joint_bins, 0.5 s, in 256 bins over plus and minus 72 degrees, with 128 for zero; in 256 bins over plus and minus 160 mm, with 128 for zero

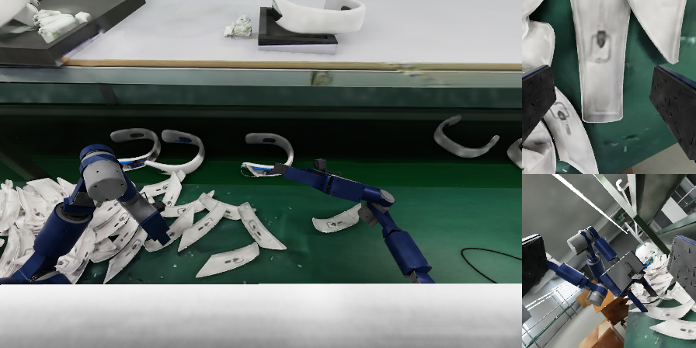R joints -80 83 81 -73 120 85 -57, 464 -57 253, 4 94 34, 73 21 -66, 86. L joints -107 -81 132 -125 -24 130 -15, 389 295 71, -2 0 -100, -65 -76 1, 67. Torso joints 521. Base. Head 0 51. Camera 116 1 676, 62 0 -78, 0 -100 0

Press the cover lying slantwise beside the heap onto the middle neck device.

128 128 128 128 128 128 128 255 128 128 129 135 129 125 129 162 128 128 128 128 128 128
